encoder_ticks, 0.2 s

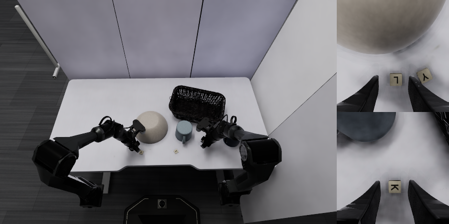R joints 9 92 -33 28 25 -66, 258 -227 36, 22 24 -94, 72 -69 0, 36. L joints -31 90 -41 -6 33 26, 234 140 37, 14 -15 -98, -74 -67 0, 39. Camera -142 -29 946, 53 -1 -85, -1 -100 0
2151,3098,1671,2366,2333,1299,36,1701,3075,1585,1978,2424,2339,39

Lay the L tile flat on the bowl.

2151,3098,1671,2366,2333,1299,37,1692,3085,1596,1985,2401,2309,39
